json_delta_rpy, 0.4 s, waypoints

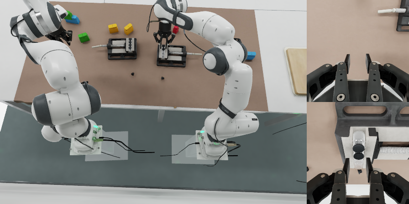R 524 -73 87, -48 1 -88, -1 -100 -1, 31. L 417 475 244, 0 0 -100, 8 -100 0, 35. Camera -206 -27 1177, 31 0 -95, 4 -100 1

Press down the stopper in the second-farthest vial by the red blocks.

{"right": {"position": {"x": -2.6, "y": -0.3, "z": 1.9}, "rotation": {"roll": -0.3, "pitch": 0.1, "yaw": 0.2}}, "left": {"position": {"x": 0.2, "y": -0.3, "z": 0.0}, "rotation": {"roll": -0.1, "pitch": 0.0, "yaw": -0.1}}}
